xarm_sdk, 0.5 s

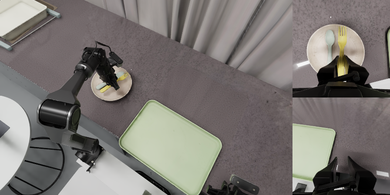R 164 -233 91, 62 10 -78, 16 -99 0, 29. L 280 379 59, 15 -2 -99, -30 -95 -2, 14. Camera -14 -10 802, 38 26 -89, 55 -83 0
right.set_servo_cartesian([164.5, -233.1, 91.2, -179.9, -39.2, 9.4])
right.set_gripper_position(247)
left.set_servo_cartesian([280.2, 379.0, 59.0, -178.6, -8.7, -17.8])
left.set_gripper_position(118)

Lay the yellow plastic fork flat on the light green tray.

right.set_servo_cartesian([164.4, -233.2, 91.4, -180.0, -39.2, 9.4])
right.set_gripper_position(257)
left.set_servo_cartesian([279.8, 380.4, 72.3, -177.2, -9.8, -17.5])
left.set_gripper_position(0)
